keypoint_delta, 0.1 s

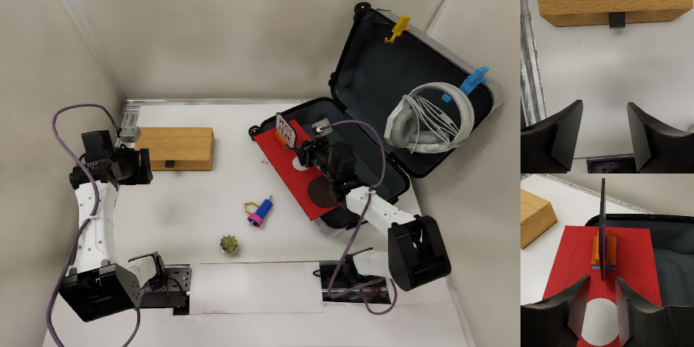R 143 748 559, -51 16 85, 86 1 51, 29. L -348 741 439, 5 77 64, 100 -4 -3, 51. Camera 950, 1 86 52, 100 -2 0

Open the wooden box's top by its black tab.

R508454489495491499503491503 L510537533502494510485494506
